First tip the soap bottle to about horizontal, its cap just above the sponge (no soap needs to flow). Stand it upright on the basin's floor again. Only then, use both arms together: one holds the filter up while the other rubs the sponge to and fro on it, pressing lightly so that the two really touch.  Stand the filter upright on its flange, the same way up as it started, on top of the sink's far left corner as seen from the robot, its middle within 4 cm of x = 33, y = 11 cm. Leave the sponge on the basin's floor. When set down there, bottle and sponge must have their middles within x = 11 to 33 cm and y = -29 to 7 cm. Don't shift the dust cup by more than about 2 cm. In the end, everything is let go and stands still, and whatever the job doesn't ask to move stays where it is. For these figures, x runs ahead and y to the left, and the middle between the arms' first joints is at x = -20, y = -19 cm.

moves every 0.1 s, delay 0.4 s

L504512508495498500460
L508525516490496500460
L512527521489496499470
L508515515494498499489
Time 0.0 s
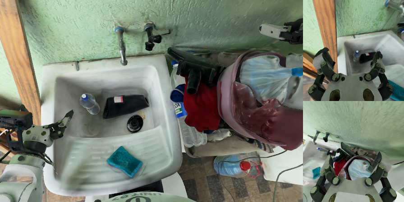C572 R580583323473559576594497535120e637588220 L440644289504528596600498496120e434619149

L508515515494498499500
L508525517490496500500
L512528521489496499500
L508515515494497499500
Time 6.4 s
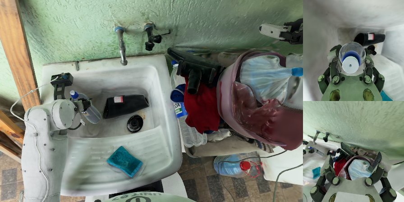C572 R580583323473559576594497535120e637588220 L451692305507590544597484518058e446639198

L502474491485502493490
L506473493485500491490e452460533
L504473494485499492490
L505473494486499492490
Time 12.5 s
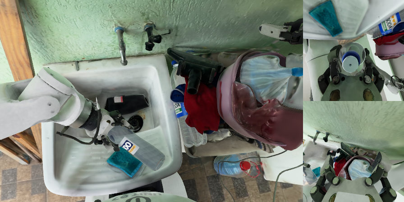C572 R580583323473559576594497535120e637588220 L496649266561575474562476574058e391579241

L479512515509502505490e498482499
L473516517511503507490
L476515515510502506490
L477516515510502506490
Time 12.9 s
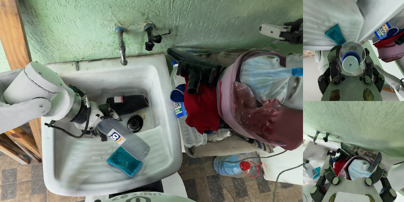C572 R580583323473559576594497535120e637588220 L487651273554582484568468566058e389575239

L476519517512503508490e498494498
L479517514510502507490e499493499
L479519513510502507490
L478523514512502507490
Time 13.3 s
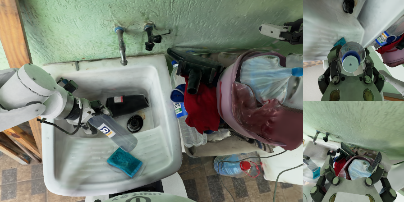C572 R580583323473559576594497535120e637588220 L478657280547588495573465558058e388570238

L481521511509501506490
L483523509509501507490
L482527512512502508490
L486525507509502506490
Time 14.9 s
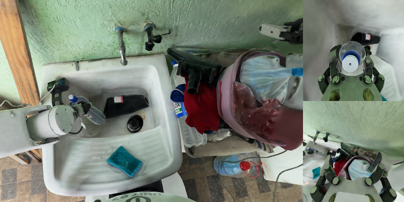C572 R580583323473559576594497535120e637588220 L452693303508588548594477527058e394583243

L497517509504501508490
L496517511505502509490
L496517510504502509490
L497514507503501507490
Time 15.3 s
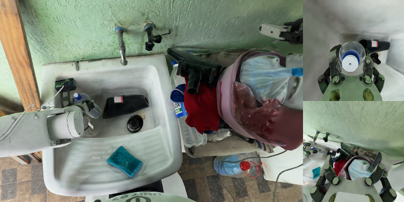C572 R580583323473559576594497535120e637588220 L450701309497583555597488523058e400591247

L498508505502501504490
L499508501
L499509501
L499510500501500501490
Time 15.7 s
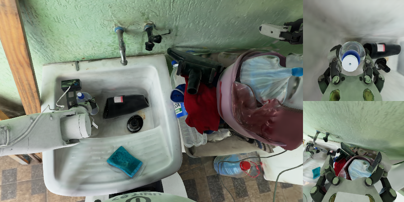C572 R580583323473559576594497535120e637588220 L449707313488578561598499520058e408597250

L499509500
L500508500e508502504
L500507501500501501490e508501504
L499505502
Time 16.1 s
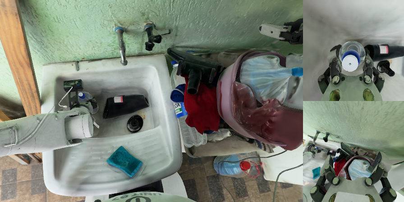C572 R580583323473559576594497535120e637588220 L448710315487577562598501519058e410599250

L499503501
L500502499
hold
hold
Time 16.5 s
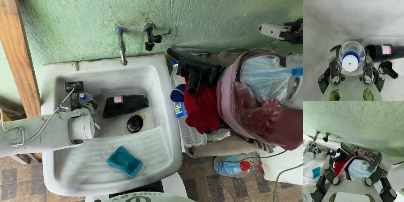C572 R580583323473559576594497535120e637588220 L448713315486577563598502519058e413601251

hold
L500500499500500500514
L500500499500500500512
L500500500500500500510
hold
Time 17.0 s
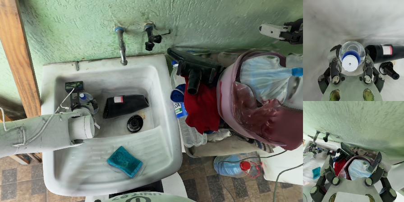C572 R580583323473559576594497535120e637588220 L448714315486577563598502519058e413601251

hold
hold
hold
L502479489
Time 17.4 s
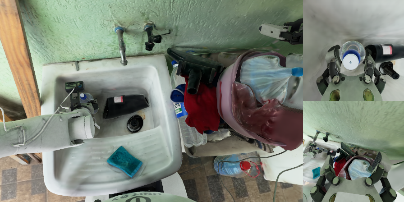C572 R580583323473559576594497535120e637588220 L448714315486577563598502519068e412600251

L504457478
L509446475
L511445476500502498500
L523451480498508495500
L533455484496513492500
L539462488496516492500
L539468490497517492500
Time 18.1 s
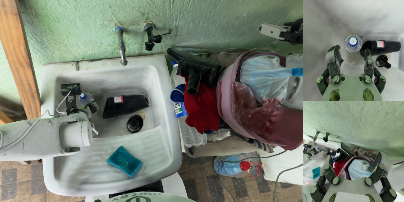C572 R580583323473559576594497535120e637588220 L449698306486577563598503518068e404593249

L538480492497516492500
L536489494496514493500e510482512
L529495495497511496500e511488511
L529498497498511496500
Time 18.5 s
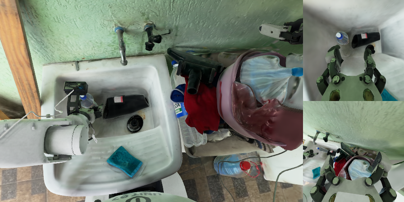C572 R580583323473559576594497535120e637588220 L464682300505580559600493500068e399580249

L533501496497512494500
L530501497497511495500
L530502497497511496500
L533502496497512495500
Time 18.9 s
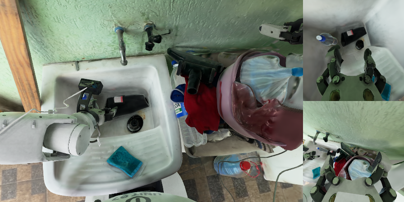C572 R580583323473559576594497535120e637588220 L478678297524582552597484482068e402574253

L530501497498511495500e510506506
L515500500510525507500e513494509
L504501500521539517500
L499501500525543522500
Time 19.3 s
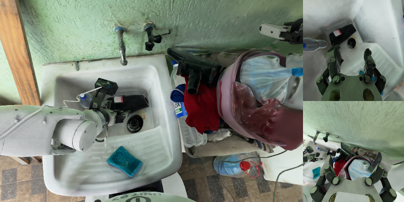C572 R580583323473559576594497535120e637588220 L489679295536582545592476469068e406573256

L497501501525543523500
L497500501526544523500e536471512
L497500501526545522500e537474509
L497501500525543522500
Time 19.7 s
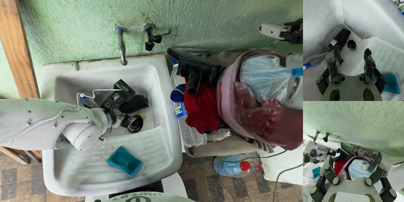C572 R580583323473559576594497535120e637588220 L498679293546580540570496429068e415569261

L497500501526543523500
L497500501526544523500
L496500501526544523500e553484497
L496500502526544523500e550489494
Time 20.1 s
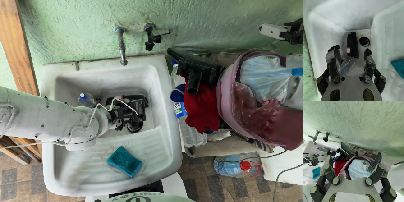C572 R580583323473559576594497535120e637588220 L498679293547578540517537409068e428559266

L497500501526543522500
L497500501526544522500
L496501501526544523500e544501487
L496500502526544523500e522502492
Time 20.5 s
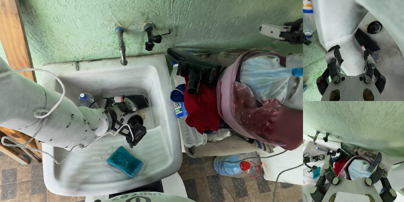C572 R580583323473559576594497535120e637588220 L498679293549578540442563448068e453550266

L498499503526543521500
L499499503526543521500
L499499502526543521500e497500501
L503510503513531512500e489508507
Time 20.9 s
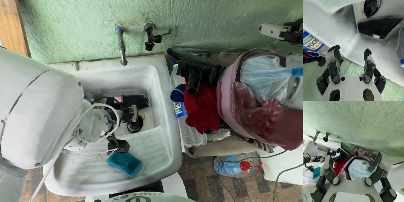C572 R580583323473559576594497535120e637588220 L498680292549579537413545520068e473549262

L507522504500518504500
L507529506496514503500
L506530505496514504500e484525510
L507532504496515503500e478528511
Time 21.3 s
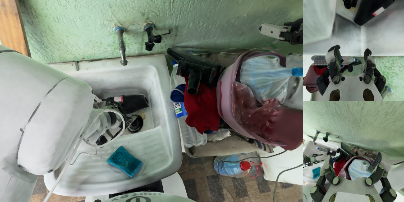C572 R580583323473559576594497535120e637588220 L497681293548581534438504578068e475550261

L507533506496513502500
L505536503497511502500
L503535501498509502500e482536504
L502532499498507502500e477533504
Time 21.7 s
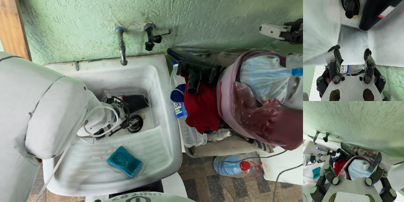C572 R580583323473559576594497535120e637588220 L500690293550584520456504590068e472558264

L502517502
L502514501499502499500
L500515500
L498516500500502501500e487518500
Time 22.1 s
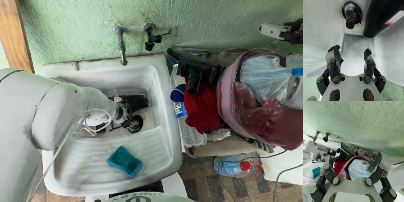C572 R580583323473559576594497535120e637588220 L501706293548587506474508596068e466572266

L499513499e487514500
L502509502500500499500
L501508500
L499508500499501500500
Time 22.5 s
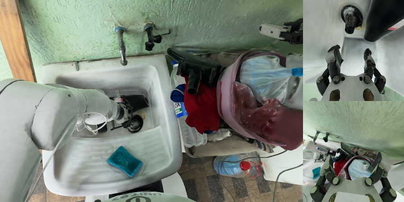C572 R580583323473559576594497535120e637588220 L502712293549587504477509597068e462580266

L499508500
L499508501500501501500
L499506500
L500502500
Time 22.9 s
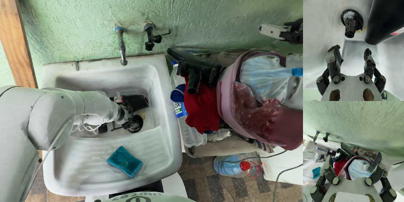C572 R580583323473559576594497535120e637588220 L502716293549587503479509597068e459585266

hold
hold
hold
L503513497500501500484
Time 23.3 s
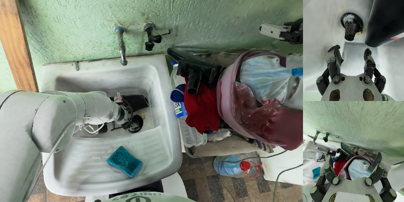C572 R580583323473559576594497535120e637588220 L502719293548588502480509597068e459588265

L506522495501501500484
L507525492500500500489
L506519495
L504515498
L503513499
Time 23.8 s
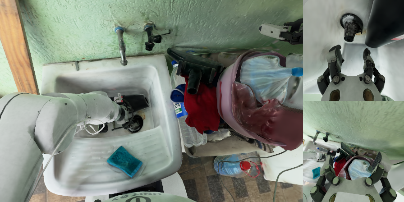C572 R580583323473559576594497535120e637588220 L503721293548588502480509598059e460590264

L502511499
L502510498
L502509498
L502508497
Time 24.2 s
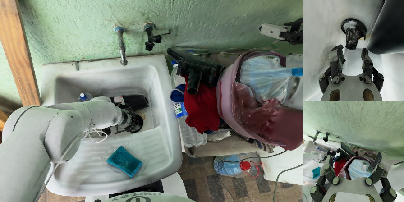C572 R580583323473559576594497535120e637588220 L505729292548588502480509598052e460599260

L502508497
L502508497
L502505496
L501503496
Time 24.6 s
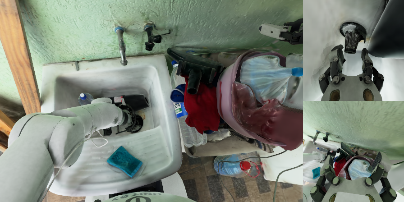C572 R580583323473559576594497535120e637588220 L505732292548588502480508598052e460603258

L501502496
L501502496
L501501496
L501501496
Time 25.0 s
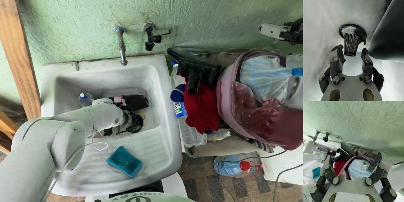C572 R580583323473559576594497535120e637588220 L505734292548588503480508598052e460606256

L501501496
L500501496
L500501496
L501501496
L501501496
L500501496
L500501496
R491505498501500500472 L501501496500500500460
R482510496502500501472 L501501496500500500460
R475515493502499501482 L501501496499500500461
R475516493502499501500 L501501496499500500464
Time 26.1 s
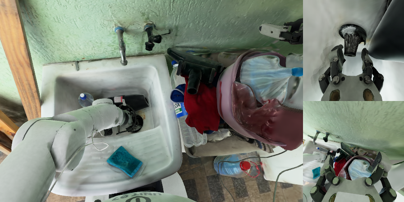C572 R580583323473559576594497535120e637588220 L505734292548588503480508598052e460606256

R478514494 L503487496497503499464
R481512494 L506472496495506499464
R482510495 L508463500494507499490
R489505497501499500500 L506474503497504499490
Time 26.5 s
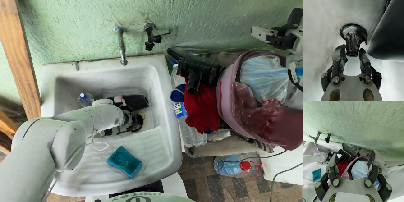C572 R574587322473556578594497534093e636591220 L505734292548588503480507598036e460605257

R489506497 L503474504499503499490
R486508496500499500500e501494501 L501467503498504500490
R482511495e501493503 L502460505498504499490
R489506497 L502473506
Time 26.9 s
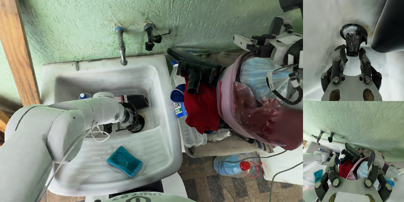C572 R567591320473556578594497535093e636592220 L507726290548588494487514598036e462597261

R488506496498498499500 L497474506
R485507496497497498500 L494467504
R482509495496497498500 L492460507
R487505497 L494473507
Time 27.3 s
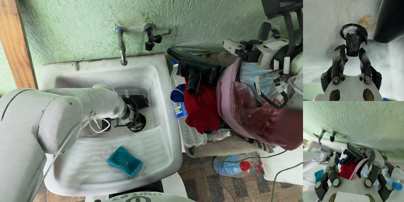C572 R561594318472556578593497536093e636591221 L508713290548587488492518598036e463584265

R486504497498498499500 L493474506
R484508496496497499500 L490468505
R480509495495496499500 L487462508503498500490e485461501
R488505498497498499500 L491474507503498500490e486474501
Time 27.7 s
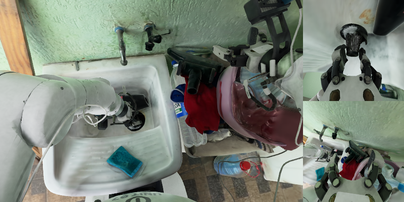C572 R556598317471560575592497539093e634592226 L506702289548587488492518598036e462572267

R488505498497498499500 L489476506502495498490
R486508497495498498500e495496516 L482473506503493497490
R481510496494497498500e493494519 L476468509504492496490
R489505498496498498500 L484479507503495498490
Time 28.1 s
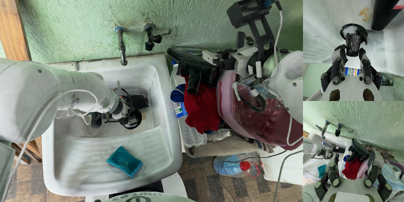C572 R550601315469564570591497542093e632594231 L502691290548587489491517598036e459560267

R487505497496497498500 L481483508504493497490
R484509495494497498500 L475480508505489494490
R482510494494497498500e493491516 L470480509504488495490e488483496
R481510493493496498500e493487517 L470483508504488495490e491487496
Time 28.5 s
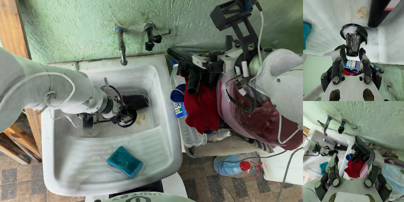C572 R545604313469570565589498545093e629594237 L495681290552585495484515598036e453551267

R481511492492496496500 L467484509505487494490
R484508494494497497500 L472488508504489495490
R483508493494496498500 L473488509504489495490
R481512490491496497500e490487517 L470485509505487493490e485495497
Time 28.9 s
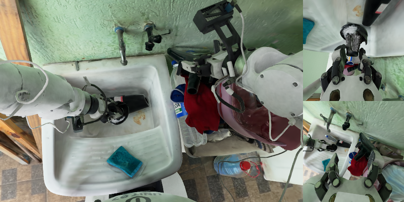C572 R539608311468575558587499549093e626594243 L488675292558582505473513595036e448546266

R484510491493497497500e494483514 L473488508504489495490e492496498
R487508492494497497500 L472488507504490496490
R483510489492496497500 L469484509505487494490
R484509489493496497500 L471487507504489495490
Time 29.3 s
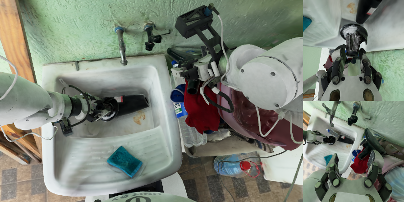C572 R532612307469583547584501554093e621592250 L476670294563575520458511590036e440543264

R486508490494496497500e492486512 L474485505504491495490e489495496
R486510489493496497500e492482512 L471479505505490495490e490493494
R486510490493497497500 L467479504504489495490
R485509489493497497500 L469477504503490495490
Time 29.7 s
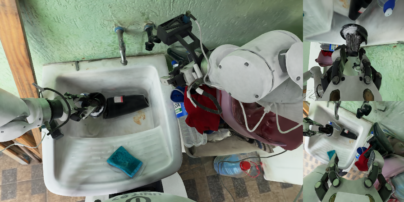C572 R526616303470588537582504557093e618588256 L466665296564570532446511583036e434542263

R485510487492496497500 L469476503503491495490
R485510487492496497500e487486512 L469474503504491495490
R490507492495498498500e493482508 L479483502503494497490e499494497
R488509490494497496500 L491492503488484486490e500497498
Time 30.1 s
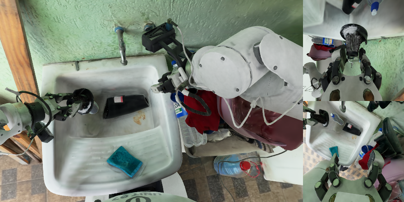C572 R520620298472593526579507561093e613584261 L454658296564562545435513575036e428540261

R482515483490495495500 L498498502472473474490
R478520477488494495500 L499497503470470471490
R479522477488494496500e476493513 L500496504473472473490
R486516483492495497500e484488509 L500497503482482482490
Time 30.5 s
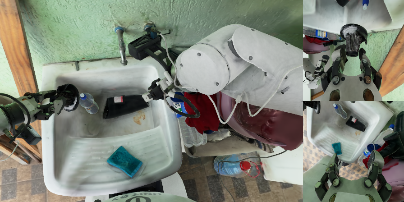C572 R515624292475596515576510564093e608580265 L445651296563557553427520565036e423536257

R490516486494496496500 L500499501482483484490e488496492
R487520481492496496500 L498499502476477479490e471494483
R487521480492496497500 L501495504481480479490
R489522480493496497500e484495506 L502494505481479479490
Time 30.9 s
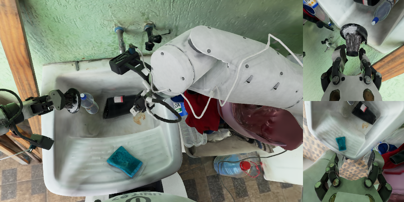C572 R508630284479598498572517567093e600580270 L445650297562556555426565519036e422536257

R489525478492496497500e483493506 L500496504477477478490e450501464
R493522482494496496500 L501495504480480480490e447504459
R493523482494497497500 L501491508482478479490
R492526478493497498500 L500494507479476478490
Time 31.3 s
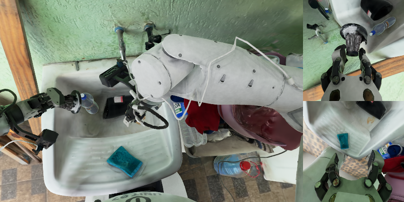C572 R502638276484598487569520570093e593580273 L445651296561556555449582474036e414535252

R493526478494497498500e485501504 L500495504481479479490
R493526478494497497500e484498504 L500496504481480480490
R495526481495496497500 L499497504479479480490
R495525480495496498500 L499496505481480481490
